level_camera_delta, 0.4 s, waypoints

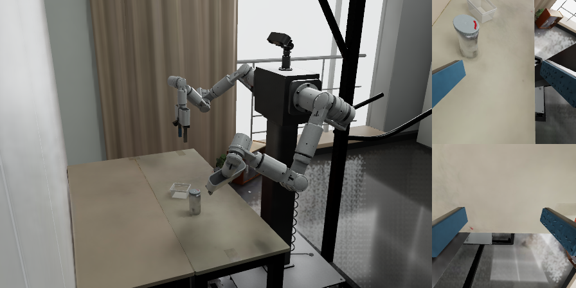R -193 723 2089, -1 100 -2, -38 1 93, 94. L 17 734 1478, -15 69 71, 81 -32 49, 94. Camera 908, 0 34 94, 100 0 0

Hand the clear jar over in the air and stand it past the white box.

R500500500 L466534529523493533500
